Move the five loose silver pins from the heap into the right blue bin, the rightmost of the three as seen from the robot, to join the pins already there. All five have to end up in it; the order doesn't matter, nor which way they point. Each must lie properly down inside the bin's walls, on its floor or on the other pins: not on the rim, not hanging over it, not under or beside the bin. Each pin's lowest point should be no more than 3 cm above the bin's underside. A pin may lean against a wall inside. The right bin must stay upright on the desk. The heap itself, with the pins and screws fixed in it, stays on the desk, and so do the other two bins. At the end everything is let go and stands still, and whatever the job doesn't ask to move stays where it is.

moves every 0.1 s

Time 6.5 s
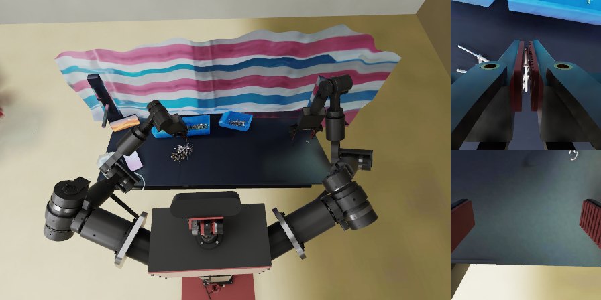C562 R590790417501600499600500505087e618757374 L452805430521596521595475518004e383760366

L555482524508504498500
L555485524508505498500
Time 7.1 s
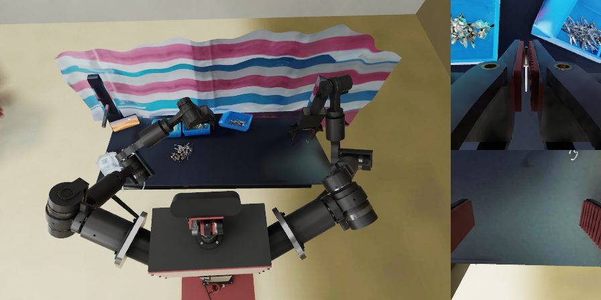C562 R590790417501600499600500505087e618757374 L486798447527590536595470505004e401748373

L554494525509505498500
L555499524509504498500
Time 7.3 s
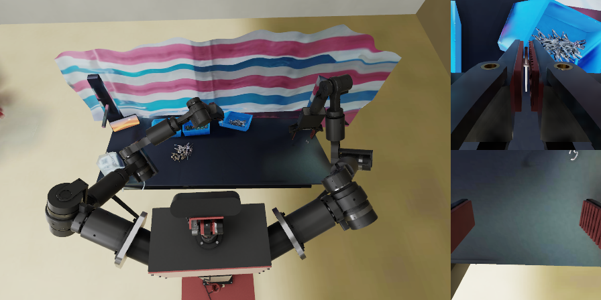C562 R590790417501600499600500505087e618757374 L497797453529587540595468500004e408744373

L556504523509504498500
L547516519508504499500e528482496
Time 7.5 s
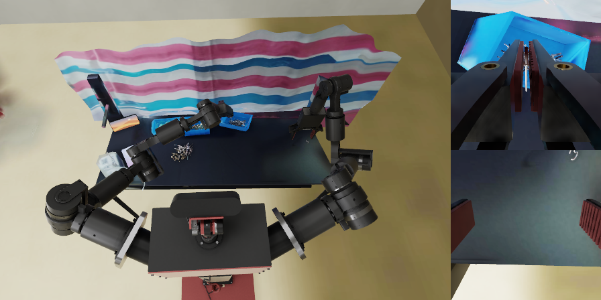C562 R590790417501600499600500505087e618757374 L508799458532583545594467495004e415740373

L538525515507503499500e524487493
L520529510506503499500
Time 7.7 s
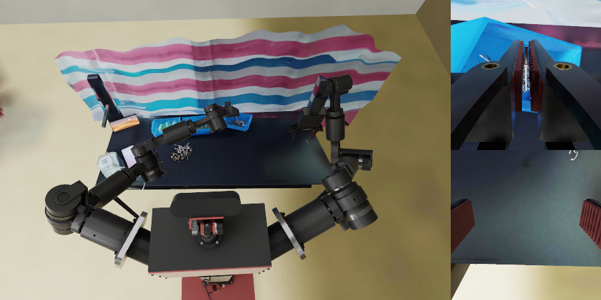C562 R590790417501600499600500505087e618757374 L515804462533581549594466492004e419738371

L507530503504503499500
L502522500503502500500
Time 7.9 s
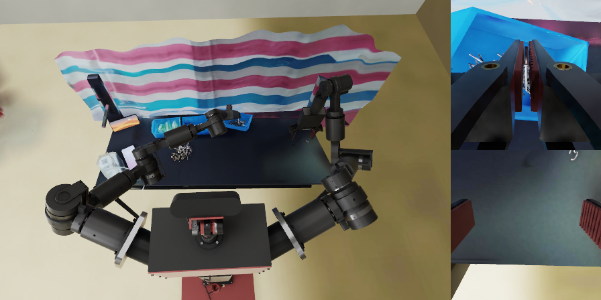C562 R590790417501600499600500505087e618757374 L517809462535579550593466489004e419740370

L500514499
L500506499e496499503
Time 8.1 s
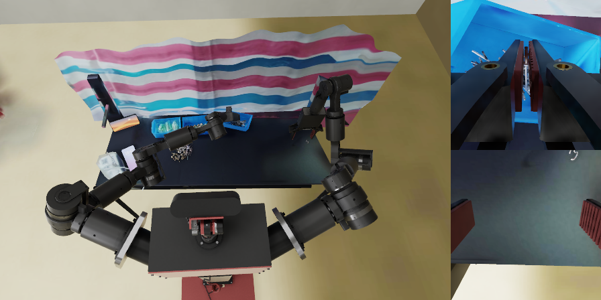C562 R590790417501600499600500505087e618757374 L516813461534579550594467489004e419742369

Le495497505
hold
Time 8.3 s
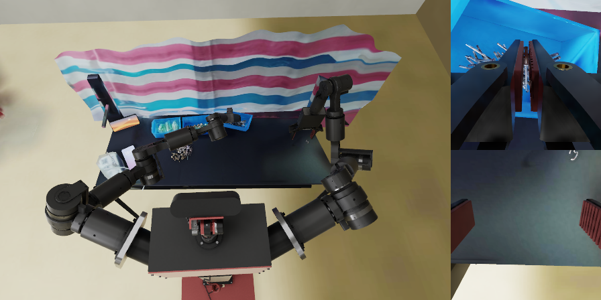C562 R590790417501600499600500505087e618757374 L517813461534579550594467488004e419741370

hold
hold
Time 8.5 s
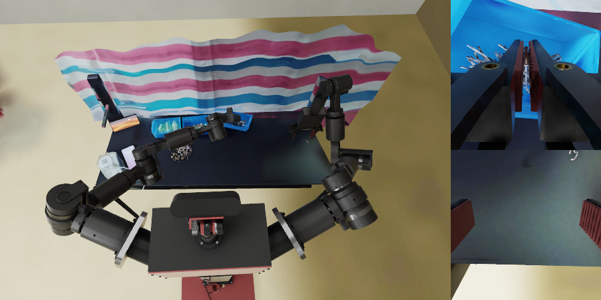C562 R590790417501600499600500505087e618757374 L517813461534579550594467488004e419741370

hold
L500500500500500499530
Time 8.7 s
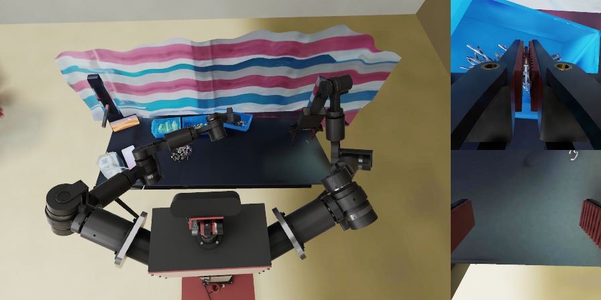C562 R590790417501600499600500505087e618757374 L517813461535579550594467488008e418741370

L500499500500500499530
L499491500498497500523
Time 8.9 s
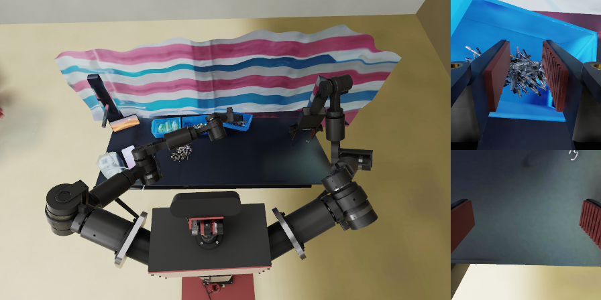C562 R590790417501600499600500505087e618757374 L516812461534579550594466489030e418740370

L498483500497494500506
L478473494493486500500e491484515
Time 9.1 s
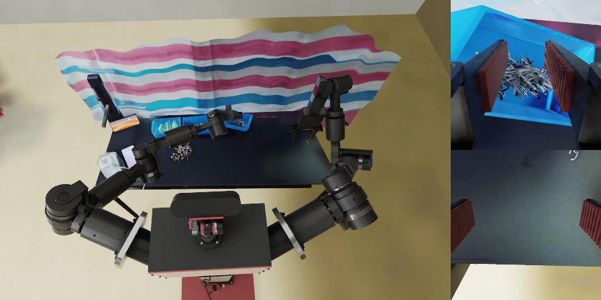C562 R590790417501600499600500505087e618757374 L515809462532580551594466494033e419739371

L458469486488480500500e480484521
L445476484488480501500
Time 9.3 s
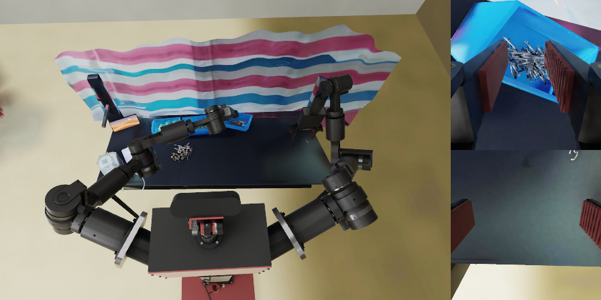C562 R590790417501600499600500505087e618757374 L505802456523586546593466516033e414735375

L440486482488479500500
L439493481488479500500
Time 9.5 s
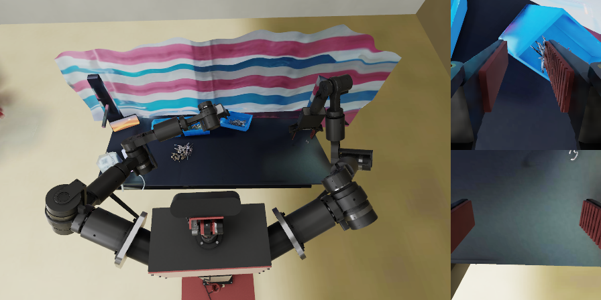C562 R590790417501600499600500505087e618757374 L492800452517590541588468534033e408736377

L438497481488479501500
L439500479487479500500
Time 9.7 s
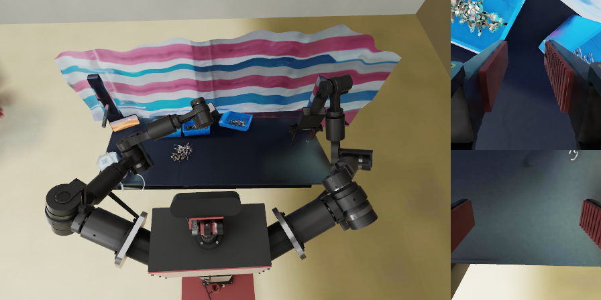C562 R590790417501600499600500505087e618757374 L480799446510593535581472551033e403738379

L439501479487478500500
L438503479487478500500
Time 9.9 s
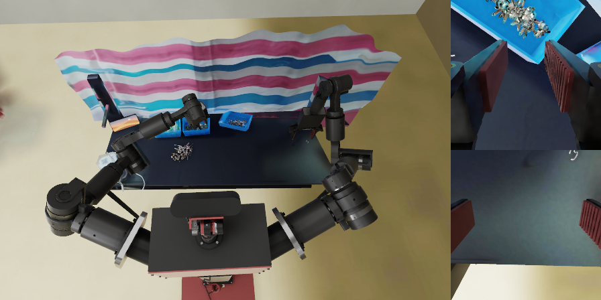C562 R590790417501600499600500505087e618757374 L467800441506596527571477567033e397740379

L439505478487479500500
L439509478487478500500
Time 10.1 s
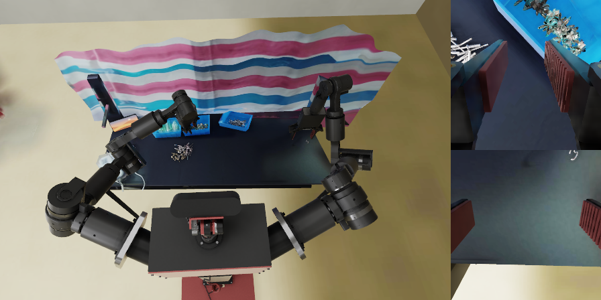C562 R590790417501600499600500505087e618757374 L458801437503598520562483576033e393741379

L440513478487478500500
L448519480489482500500
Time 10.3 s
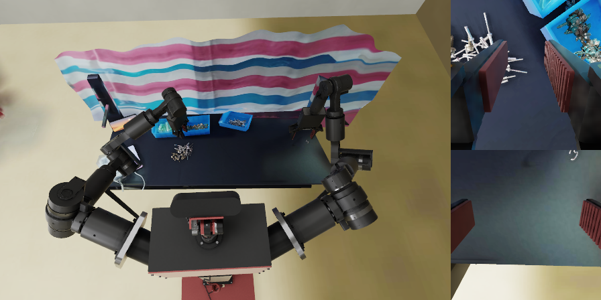C562 R590790417501600499600500505087e618757374 L443804431501600509546492589033e385745378

L456522481491485500500
L474526486494489500500
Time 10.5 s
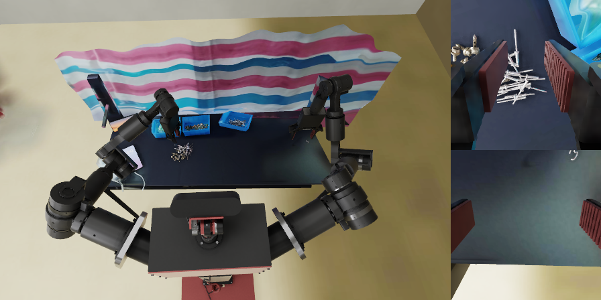C562 R590790417501600499600500505087e618757374 L435809427500600503536497593033e381749376

L489528491496493500500
L497520495498497500500
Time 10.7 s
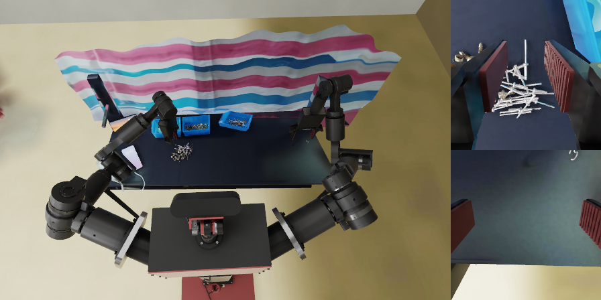C562 R590790417501600499600500505087e618757374 L433814426500600500532500595033e379751374

L501513498
L501506500
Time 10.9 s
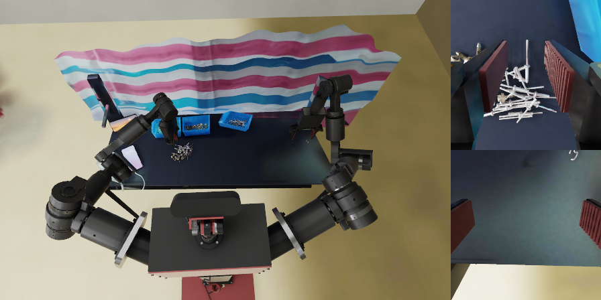C562 R590790417501600499600500505087e618757374 L434816425500600500532500595033e379752373

hold
hold
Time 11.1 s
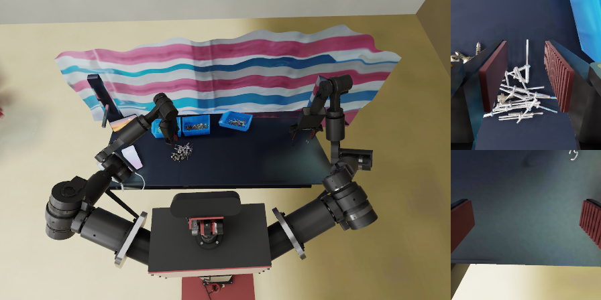C562 R590790417501600499600500505087e618757374 L434816425500600500532500595033e379752373

hold
L500501500501500500477
